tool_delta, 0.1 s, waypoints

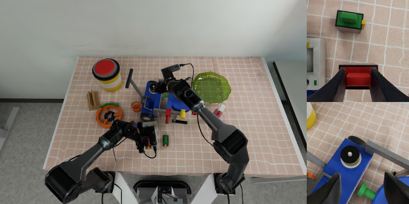R 39 716 480, -24 76 60, 93 0 37, 50. L -45 822 219, 38 92 1, 10 -3 -99, 28. Camera 947, -2 88 47, 100 2 0

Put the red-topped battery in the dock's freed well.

R487522458494498509499 L501501465509499482472
